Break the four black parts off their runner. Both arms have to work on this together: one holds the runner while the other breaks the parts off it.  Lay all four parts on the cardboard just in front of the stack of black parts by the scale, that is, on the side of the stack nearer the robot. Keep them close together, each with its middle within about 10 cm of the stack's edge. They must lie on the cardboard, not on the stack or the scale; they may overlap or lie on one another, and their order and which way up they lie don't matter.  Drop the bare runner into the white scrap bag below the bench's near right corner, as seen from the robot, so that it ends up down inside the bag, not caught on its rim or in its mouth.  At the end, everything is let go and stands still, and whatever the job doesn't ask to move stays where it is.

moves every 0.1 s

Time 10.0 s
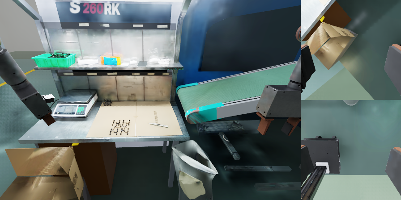C528 R599577333498600498600502499072e660547314 L403578359501596529574519435067e348561328 E500528

B519503504
B519503504
B520503504
B520503504
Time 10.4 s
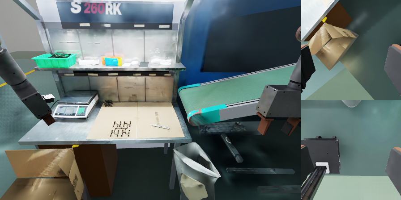C528 R596576337498600498600502502072e657547319 L400578357500596529576519438067e345560324 E500528

B520503504
B520503504
B520503504
B520504504
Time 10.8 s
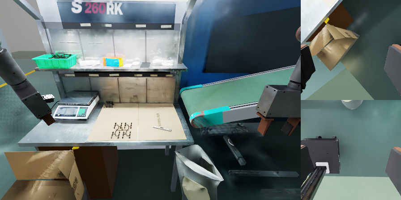C528 R601577345498600498600502501072e662548326 L405579366500596529575519437067e350562334 E500528

B520504504
B519504504
B519503504
B519503504
